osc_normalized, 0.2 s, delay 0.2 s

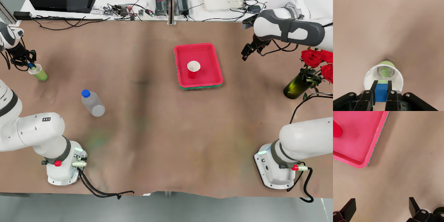R 443 -395 261, 0 0 -100, 52 -85 0, 88. L 481 806 116, 0 0 -100, 56 -83 0, 19. Camera -239 5 1034, 43 2 -90, 2 -100 -1

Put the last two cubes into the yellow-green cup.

[0.000, 0.000, 0.000, 0.000, 0.000, 0.000, -1.00, 0.002, 0.001, -0.049, 0.000, 0.000, 0.000, 1.00]
